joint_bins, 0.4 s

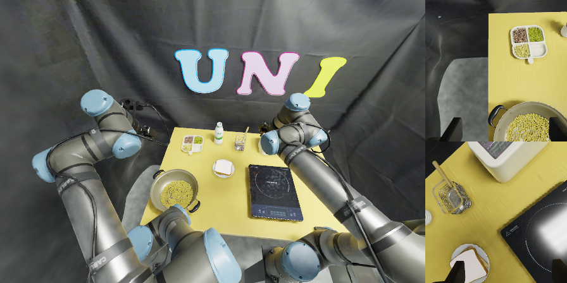R joints -63 -79 -106 -70 85 64, 493 -229 333, 29 3 -96, -58 -79 -19, 88. L joints -46 -54 -111 -85 72 41, 375 365 420, 47 -1 -88, -2 -100 0, 88. Camera -119 25 962, 67 4 -74, 9 -100 2

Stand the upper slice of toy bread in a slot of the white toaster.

147 90 137 143 132 209 255 128 128 128 128 128 128 255
